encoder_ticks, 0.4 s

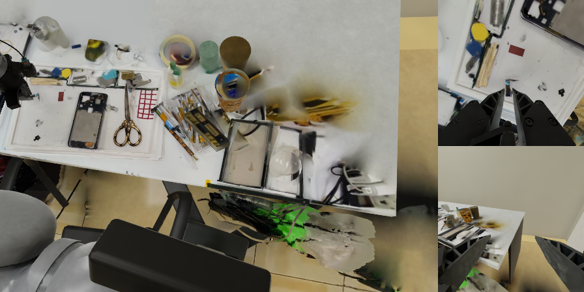R joints -146 -45 137 -78 55 -15 68, 250 -506 223, 85 45 -27, 47 -88 0, 78. L joints 66 -15 -36 -59 -11 12 -57, 280 583 30, 1 0 -100, -80 -60 -1, 14. Camera 96 -15 864, 25 8 -97, 31 -95 0
383,1535,3609,1162,2671,1875,2824,78,2796,1878,1643,1377,1925,2185,1399,14

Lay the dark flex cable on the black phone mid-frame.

383,1535,3609,1162,2671,1875,2824,78,2817,1960,1653,1140,1923,2256,1428,0
